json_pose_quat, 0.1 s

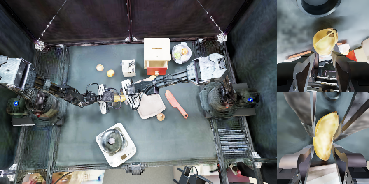R 44 52 24, 15 33 -93, 91 33 26, 33. L 30 84 44, 20 -77 -60, 97 9 20, 28. Camera -284 -14 951, 36 -1 -93, -5 -100 0
{"right": {"position": [0.044, 0.052, 0.024], "rotation": [0.032, -0.551, -0.813, -0.183], "gripper": 0.033}, "left": {"position": [0.030, 0.084, 0.044], "rotation": [0.384, 0.635, 0.631, -0.224], "gripper": 0.028}}

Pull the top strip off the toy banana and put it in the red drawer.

{"right": {"rotation": [0.031, -0.551, -0.814, -0.183], "gripper": 0.024}, "left": {"position": [0.033, 0.083, 0.035], "rotation": [0.386, 0.634, 0.632, -0.224], "gripper": 0.027}}
